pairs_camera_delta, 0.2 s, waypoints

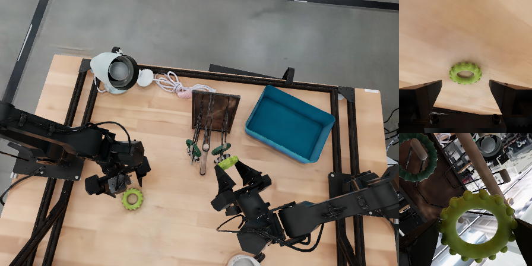R 73 86 710, -49 -78 38, -74 14 -66, 66. L -222 171 850, 17 72 67, 92 -36 14, 79. Camera 910, 2 -33 -95

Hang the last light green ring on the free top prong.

R: position x=-6 y=-18 z=+8 rotation rx=+0.3 ry=-0.1 rz=+0.2 grip=-41 | L: position x=-1 y=+1 z=+0 rotation rx=-0.3 ry=-0.3 rz=+0.3 grip=+1
